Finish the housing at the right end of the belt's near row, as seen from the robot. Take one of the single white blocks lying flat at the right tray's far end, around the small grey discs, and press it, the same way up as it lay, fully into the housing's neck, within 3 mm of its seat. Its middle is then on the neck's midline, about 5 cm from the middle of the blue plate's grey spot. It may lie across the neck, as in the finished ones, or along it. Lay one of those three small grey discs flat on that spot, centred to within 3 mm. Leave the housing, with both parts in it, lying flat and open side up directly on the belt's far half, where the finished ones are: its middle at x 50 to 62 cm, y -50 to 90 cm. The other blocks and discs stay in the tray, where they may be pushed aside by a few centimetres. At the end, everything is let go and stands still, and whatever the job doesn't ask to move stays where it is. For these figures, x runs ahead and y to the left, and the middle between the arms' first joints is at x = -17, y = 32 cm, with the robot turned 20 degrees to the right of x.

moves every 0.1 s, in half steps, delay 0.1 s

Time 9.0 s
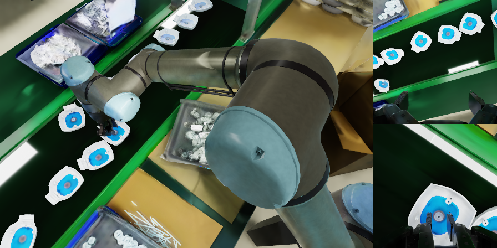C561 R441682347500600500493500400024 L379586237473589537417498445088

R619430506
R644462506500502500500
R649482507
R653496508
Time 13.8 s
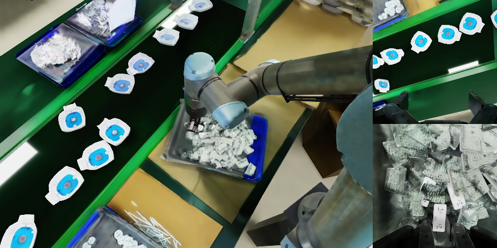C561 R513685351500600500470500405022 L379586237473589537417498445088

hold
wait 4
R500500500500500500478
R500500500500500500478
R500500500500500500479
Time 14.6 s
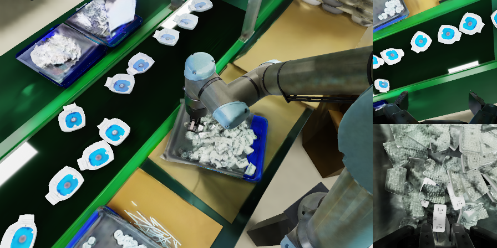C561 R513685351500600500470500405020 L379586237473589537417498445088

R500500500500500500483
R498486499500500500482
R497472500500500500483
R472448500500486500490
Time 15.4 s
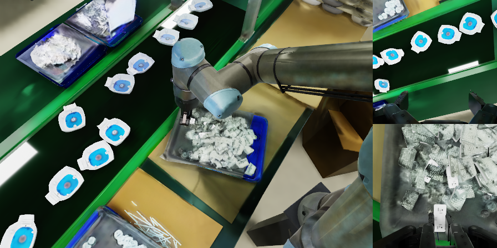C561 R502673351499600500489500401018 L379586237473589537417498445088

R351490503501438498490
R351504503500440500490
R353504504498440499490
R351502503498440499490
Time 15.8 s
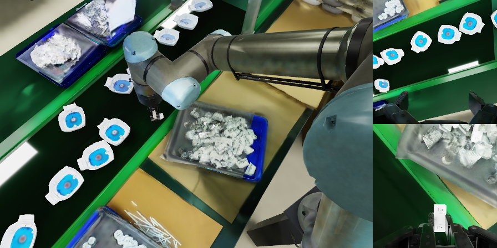C561 R475671352499600500527500404018 L379586237473589537417498445088

R349502502500440500490
R351508503500440500490
R354514503500440500490
R371528501500444500490
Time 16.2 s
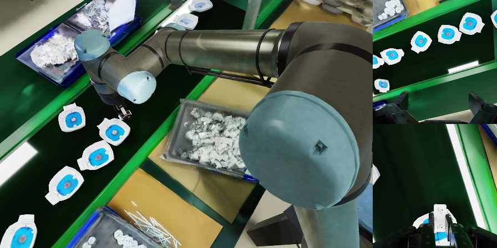C561 R448671353499600500561500421018 L379586237473589537417498445088

R389540500500452500490
R426538499500466500490
R449528500501478498490
R480514499498490499490
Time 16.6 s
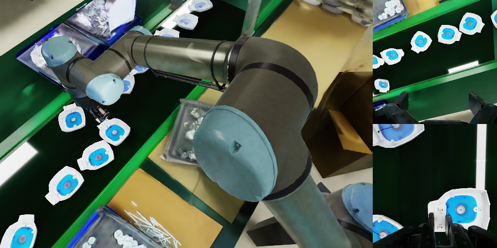C561 R430676354499600500580501441018 L379586237473589537417498445088

R490508500
hold
hold
hold
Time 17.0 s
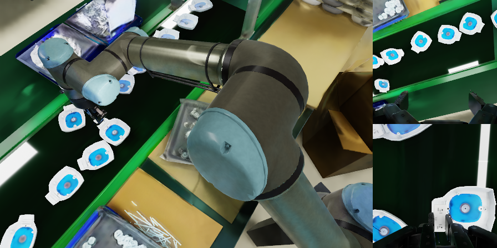C561 R428678354500600499582500443018 L379586237473589537417498445088

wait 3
R501512498
R504524498
R504538498
R504544498501502498490
R503536500
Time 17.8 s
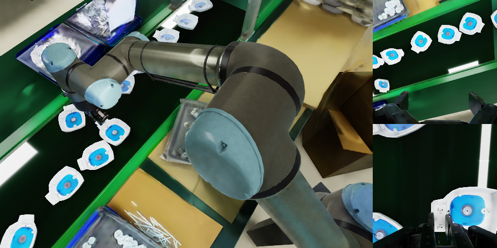C561 R428682353500600499582500443018 L379586237473589537417498445088

R504528498
R501518496
R501514496
R500510497
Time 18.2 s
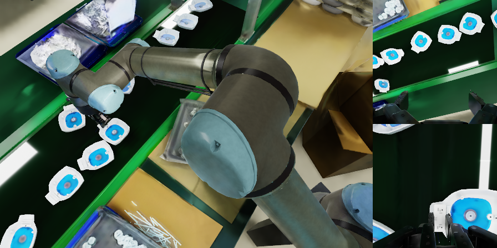C561 R428687354500600500582500442018 L379586237473589537417498445088

R500510497
R501510498
R501506498
R501504498
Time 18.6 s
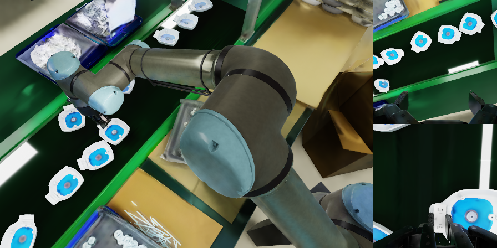C561 R428688354500600500582500442018 L379586237473589537417498445088

R503504497
R503502497
R501502498
hold
hold
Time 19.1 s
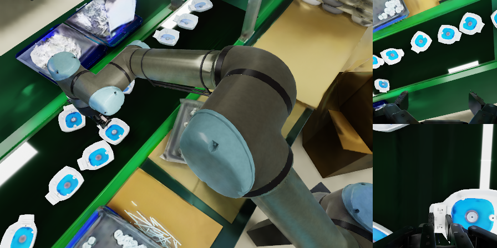C561 R428688354500600500582500442018 L379586237473589537417498445088

R501490498
R501480498
R492456509
R482434522
R462446557
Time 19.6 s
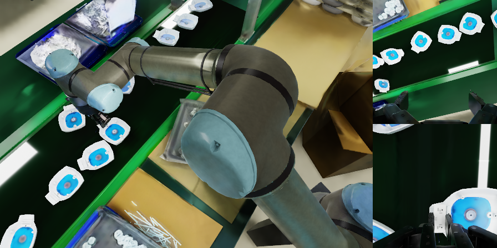C561 R428684354501600499582499442018 L379586237473589537417498445088

R450472581
R439496597
R442500594
R455510574
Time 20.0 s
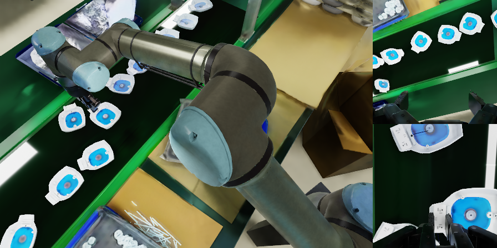C561 R419679368500600500582500442018 L379586237473589537417498445088

R466522555
R485536524
R493538512
R502530501
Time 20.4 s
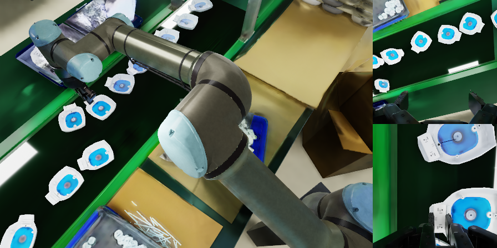C561 R413684376500600500582500442018 L379586237473589537417498445088

R500522503
R500508503
R500504503
hold
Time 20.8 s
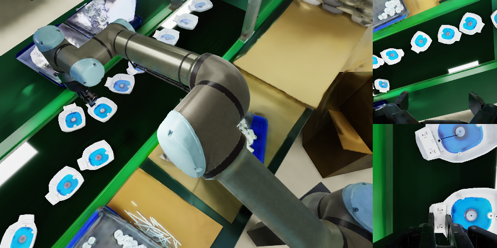C561 R413687376500600500582499442018 L379586237473589537417498445088

hold
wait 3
R500500500499498502514
R500500500500498500509
R501490498500498500509
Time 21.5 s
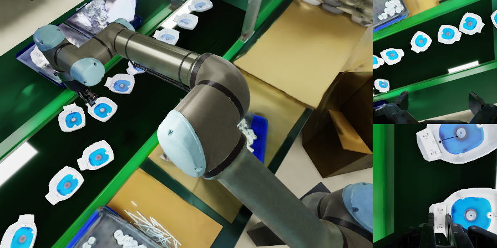C561 R413687377500600500582500443021 L379586237473589537417498445088

R500480497
R498456496
R495436496
R493420492
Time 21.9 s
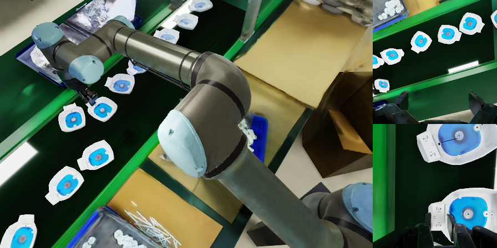C561 R414683377501600500582499443026 L379586237473589537417498445088

R492422488
R493440489
R493458492
R497480495
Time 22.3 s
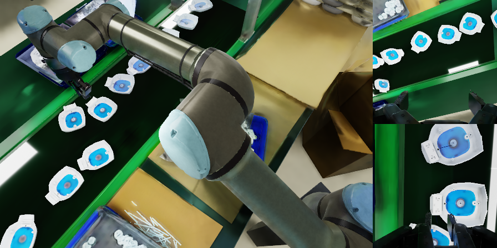C561 R413672376500600500582499443026 L379586237473589537417498445088

R497488497
R498494499
R498494499
R498496499
R498496499
R498496499
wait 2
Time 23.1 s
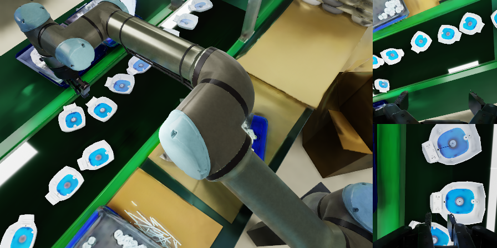C561 R412670375500600500582500443026 L379586237473589537417498445088

hold
hold
hold
hold
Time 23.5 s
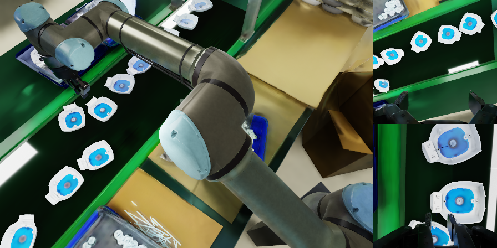C561 R412670375500600500582500443026 L379586237473589537417498445088

hold
hold
hold
hold
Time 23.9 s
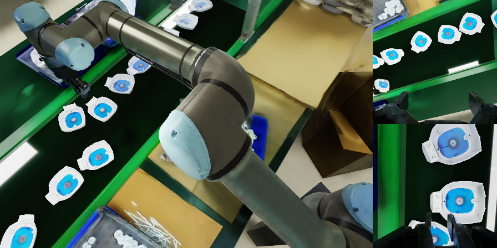C561 R412670375500600500582500443026 L379586237473589537417498445088

hold
hold
hold
hold
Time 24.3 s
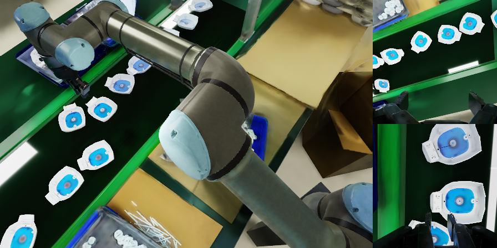C561 R412670375500600500582500443026 L379586237473589537417498445088

done
